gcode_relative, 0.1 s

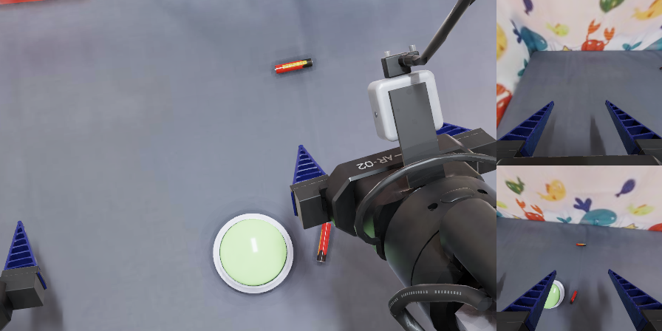R 411 -170 166, 69 7 -72, 2 -100 -7, 103. L 433 218 98, 80 -12 -59, -15 -99 1, 103. Camera 309 -40 754, 17 -4 -98, -28 -96 -1

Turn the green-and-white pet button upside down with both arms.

T1 G91 G1 X-4.4 Y6.2 Z-8.0 A-0.1 B2.0 C-1.4 S103.4
